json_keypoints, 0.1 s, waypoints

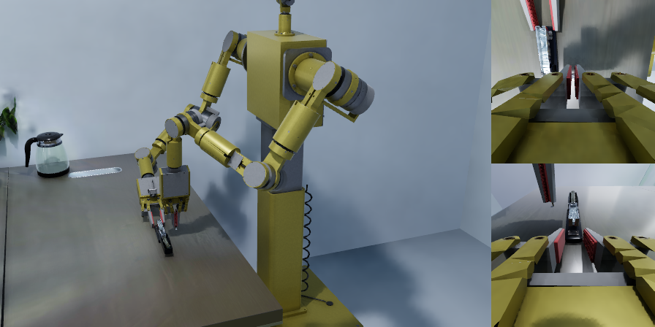R 477 34 17, 6 91 -40, 100 -6 0, 28. L 436 123 53, -2 -19 -98, -100 6 0, 4. Base. Camera 815 1782 872, -33 -88 -34, -94 35 0
{"right": {"points": [469.9, -76.1, 65.3, 452.6, 35.1, 17.0, 500.8, 32.0, 16.9]}, "left": {"points": [437.7, 146.0, 171.2, 423.6, 124.0, 53.4, 447.8, 122.5, 53.3]}, "base": [0.0, 0.0, 0.000]}

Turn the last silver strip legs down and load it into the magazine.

{"right": {"points": [469.6, -75.2, 66.0, 457.6, 35.2, 17.0, 494.1, 33.1, 16.9]}, "left": {"points": [438.2, 145.1, 166.0, 425.5, 123.3, 48.3, 445.4, 122.0, 48.1]}}
